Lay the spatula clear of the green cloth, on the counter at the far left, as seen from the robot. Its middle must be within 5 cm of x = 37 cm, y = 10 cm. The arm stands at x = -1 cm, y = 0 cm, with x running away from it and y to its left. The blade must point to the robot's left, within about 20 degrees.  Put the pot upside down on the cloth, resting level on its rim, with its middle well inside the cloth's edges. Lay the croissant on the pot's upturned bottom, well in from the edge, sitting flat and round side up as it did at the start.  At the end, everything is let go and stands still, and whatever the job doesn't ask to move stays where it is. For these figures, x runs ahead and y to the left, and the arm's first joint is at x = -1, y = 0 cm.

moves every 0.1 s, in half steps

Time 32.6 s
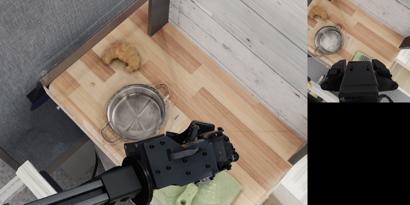C569 R514658293509594534402502518052

R500512492491512505489
R501524481479522506488
R498540473475522508493
R497554470476522509500
R497558470476522509500
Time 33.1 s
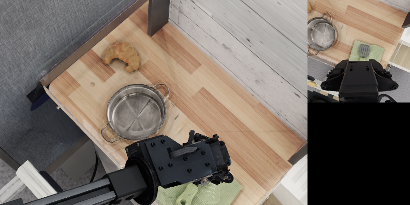C569 R514666287506598517408499539041

R498552471480520508500
R499538482485512505500
R500532487487510504500
R503530491489510503500
R502528493489508503500
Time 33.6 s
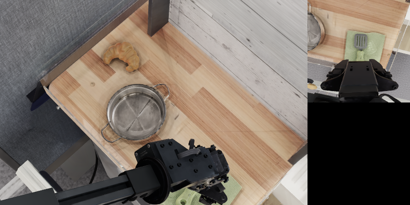C569 R513675282501600505415499553041

R502524493490506501500
R501520496492502500500
R502514499
R502512501
R502516501
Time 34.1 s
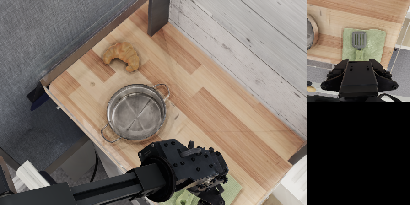C569 R513678281500600501417500556041

R504518501
R504516501
R502508501
R502504501
R502502501
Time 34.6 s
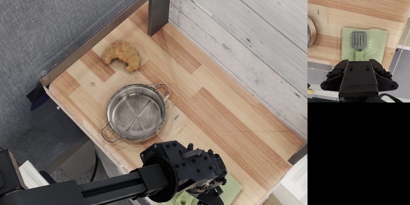C569 R512681281500600501417499556041

R504500501
R504502501
R505502503
hold
hold
hold
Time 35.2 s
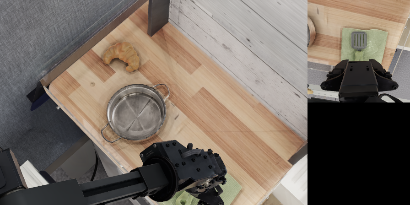C569 R513681281500600500416500555041

hold
R502512501
R503524503
R502532501
R498534499
R495522497498498501494
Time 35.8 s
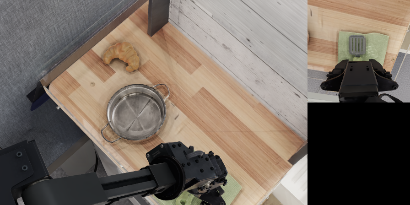C569 R514686282502600500416502554040

R495510497498500501494
R496502499500500500487
R498502499501500502487
R498502499499500502487
R498500499500500500487
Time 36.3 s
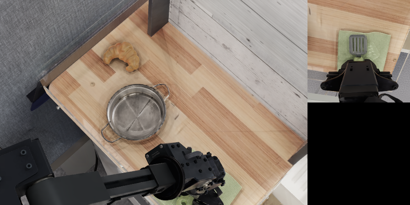C569 R514687282502600500416502555021

R498500501501500502488
R498500501501500502489
R499500498500500500494
R499500498498500501494
R500462500500500500494
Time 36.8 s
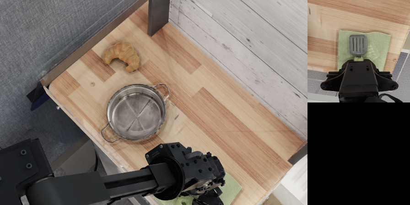C569 R513687282501600499416501555020

R501422502502500499504
R503440503
R511470507505500494500
R505492503
R504494501
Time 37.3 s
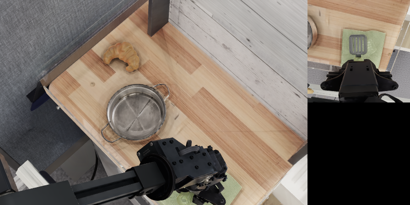C569 R513679282502600500416502554020

R504496501
R504496501
hold
hold
hold
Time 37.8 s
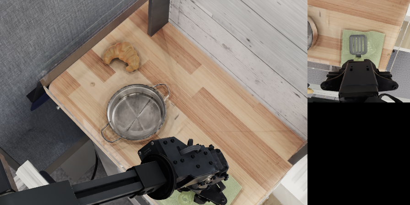C569 R514678282502600500416502554020

R499494511500484500500
R498488521500468500500
R498486540499462498500
R498488557499462498500
R496492564500460500500
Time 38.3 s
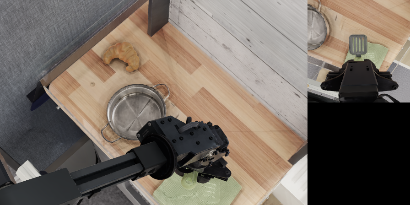C569 R514675290503600501404503529020

R494498562500460500500
R492500563500460500500
R492502563500462500500
R492504563499462502500
R494504562501462502500
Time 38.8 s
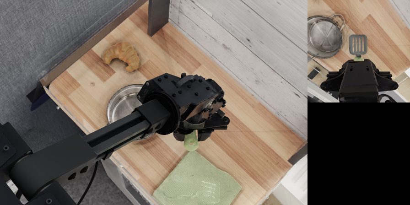C569 R514675305503600502400503495020

R494506562500462500500
R492508563500460500500
R492508563498460501500
R491510561498462501500
R493512561500462500500
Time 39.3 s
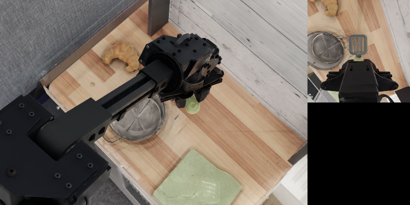C569 R514676319503600502408504462020

R493514561500462500500
R493518559498464501500
R492520557499464502500
R493514538501478502500
R494522527500480500500
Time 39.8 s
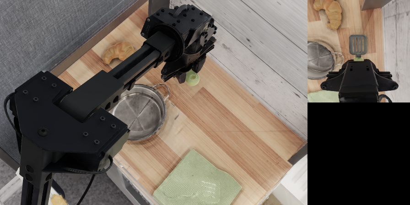C569 R513679331502600503422503438020

R496524526500476500500
R496528526500478500500
R496526516500488500500
R498524507
R497520505
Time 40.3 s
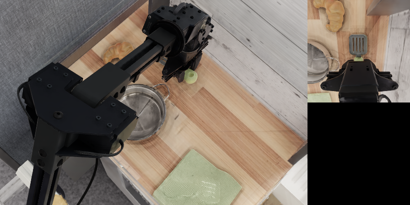C569 R512685334500600500430500429020

R499518504
R499514504
R497514503
R496516501
R496516501
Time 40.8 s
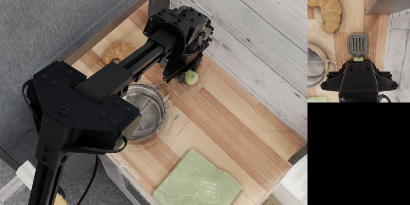C569 R513687335501600501430502429020

R496510501500498500515
R496508499500500500515
R496506499500500500510
R496504501
R496504501
R496504501
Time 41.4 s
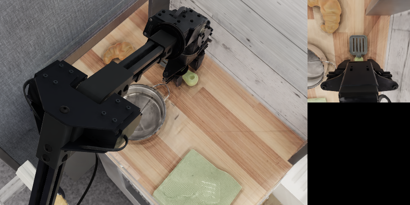C569 R513688335501600501430502429033

R498504501
hold
hold
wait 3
R499464498
R500426500
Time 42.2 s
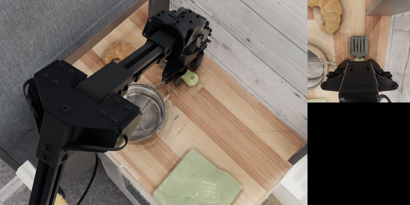C569 R512687334500600500430500428033

R491430492500486492500
R487446485502472480500
R475468478501466477513
R472480475501466477513
R470482476501466477507
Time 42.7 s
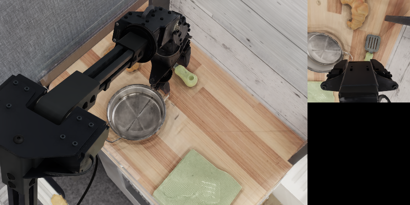C569 R507679329514599501448508415045

R471480473501466475500
R471482473501466477500
R469484474501466477500
R471486473499466477500
R469488474499466477500
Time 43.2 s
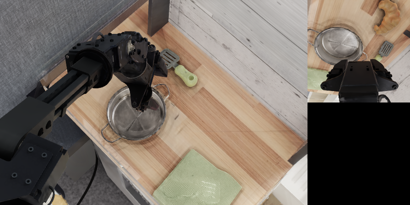C569 R500677322533594506479514403046

R469488474501466477500
R469488474501466477500
R470488476502468479500
R470488476502466479500
R469490474501466477500
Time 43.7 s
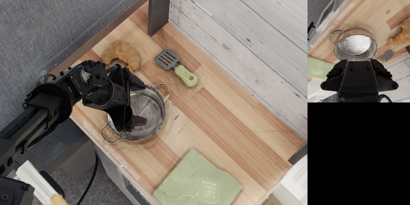C569 R494675315548586518511514402046

R469490474501466477500
R467492474502466479500
R468492476502466479500
R468494476500466479500
R468494476502466479500
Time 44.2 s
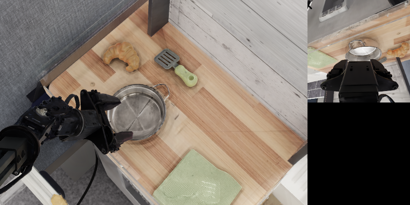C569 R487675308556576533542509410046

R469494474501466477500
R470496476500468479500
R481496485502480485500
R488498489502484487500
R491500490502482485500
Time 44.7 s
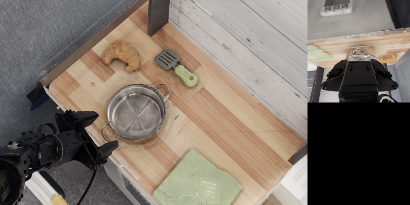C569 R480675304556569546562502422046

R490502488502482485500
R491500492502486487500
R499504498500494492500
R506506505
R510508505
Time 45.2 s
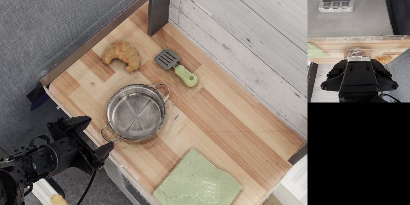C569 R479676303555565553569500428046

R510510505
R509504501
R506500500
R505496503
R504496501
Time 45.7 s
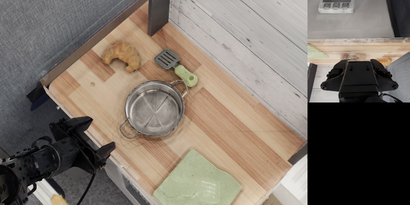C569 R479678304555566552569499428046

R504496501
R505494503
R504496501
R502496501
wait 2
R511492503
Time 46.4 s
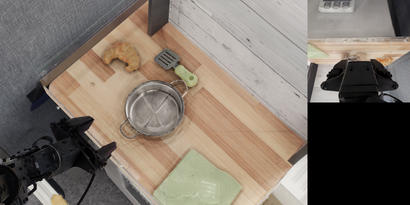C569 R480677303556565551569498427046

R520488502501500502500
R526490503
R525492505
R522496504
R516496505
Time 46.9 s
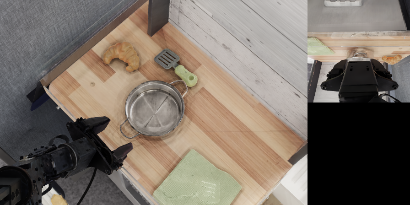C569 R486676303558565550567497426046

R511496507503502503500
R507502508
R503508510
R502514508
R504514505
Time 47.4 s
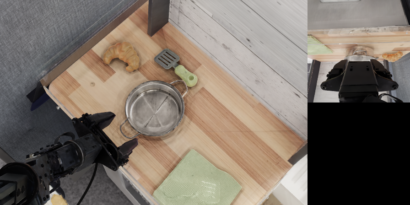C569 R488676305557563552567500426046

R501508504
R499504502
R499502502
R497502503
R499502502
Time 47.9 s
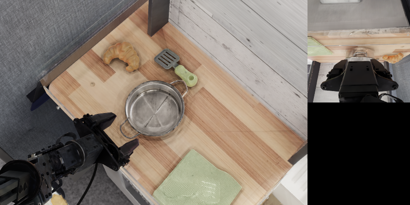C569 R488677305557564552567500426046

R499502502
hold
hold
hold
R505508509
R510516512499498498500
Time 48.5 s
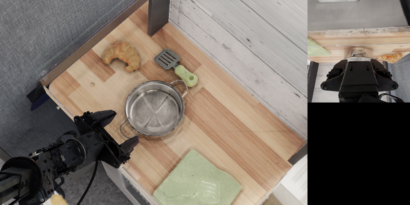C569 R488678306556564553568501427046

R512520511
R509512503
R509508501
R508508506
R510512505
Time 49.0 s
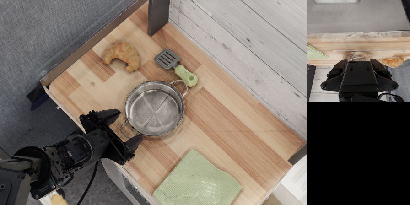C569 R490681308555565552569500428046

R510512505501502498500
R510510505
R507508504
R506504500499500498460
R502498501501500498460
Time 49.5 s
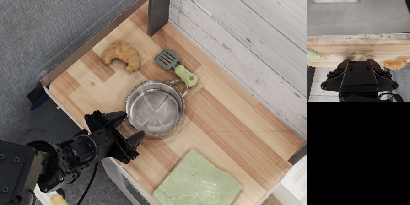C569 R491683309556565552569500427034

R502498499502500499467
R502498499502502499467
R502496501501500498468
hold
hold
